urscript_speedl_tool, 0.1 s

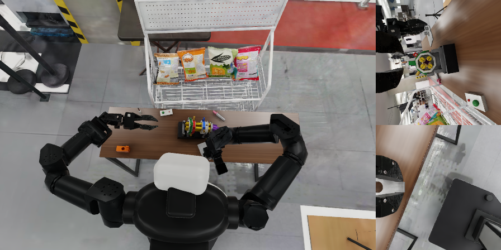R 114 1259 270, 0 100 -2, -94 -1 -35, 20. L -179 1138 431, 93 36 4, 3 -19 98, 23. Camera 1327, -1 94 35, 100 1 0

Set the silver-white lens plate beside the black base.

speedl(in_tool([-0.061, 0.160, 0.017, -0.04, 0.02, -0.14]), a=5) # right
rq_move(255) # right
speedl(in_tool([0.000, 0.000, 0.000, 0.00, 0.00, 0.00]), a=5) # left
rq_move(195) # left
